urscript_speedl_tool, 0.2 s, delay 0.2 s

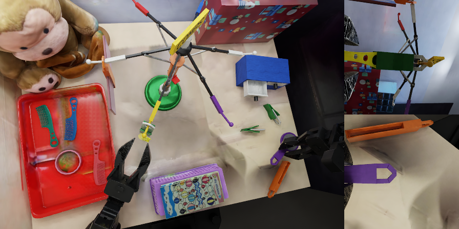R 549 665 -2, -22 95 -21, -69 1 73, 25. L 3 554 17, 35 -35 87, 92 -5 -38, 36. Camera 731, 17 97 18, 99 -17 0

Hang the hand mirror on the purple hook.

speedl(in_tool([0.132, 0.099, -0.051, -0.85, 0.57, 0.47]), a=5) # right
rq_move(255) # right
speedl(in_tool([0.037, -0.001, -0.110, 0.00, 0.00, 0.00]), a=5) # left
rq_move(157) # left
